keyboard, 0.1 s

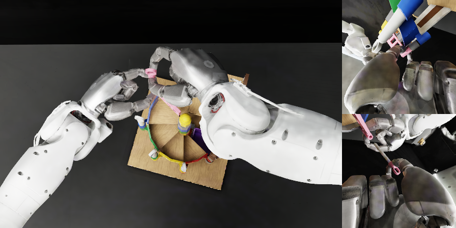R -39 723 228, -70 71 10, -18 -4 -98, 11, tips -44 -85 192, -42 -103 193, -26 -77 96, -8 -80 90, 10 -86 79. L -37 835 226, 96 27 3, -4 1 100, 11, tips -43 86 189, -43 107 191, -25 79 99, -6 81 93, 14 87 84. Camera 1030, 0 98 20, 100 0 0

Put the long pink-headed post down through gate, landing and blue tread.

R> a1 f2 x11 L> x11
